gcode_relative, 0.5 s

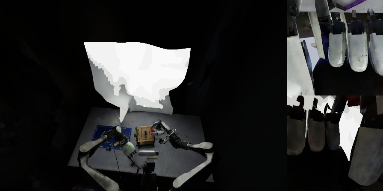R 431 -71 186, -5 94 32, -100 -6 -1, 28, tips 43 99 69, 47 45 75, 26 76 6, 41 75 -7, 54 72 -21. L 291 148 58, -33 43 -84, -71 -70 -8, 25, tips 45 -96 68, 45 -45 70, 25 -71 7, 30 -78 -18, 50 -69 -22. Camera -42 23 1209, 64 -3 -77, -3 -100 1

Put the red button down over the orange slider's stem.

T1 G91 G1 X3.1 Y-4.4 Z-8.3 A-0.7 B-0.5 C-0.4 S0.0
T2 G91 G1 X0.0 Y0.0 Z0.0 A0.0 B0.0 C0.0 S29.8
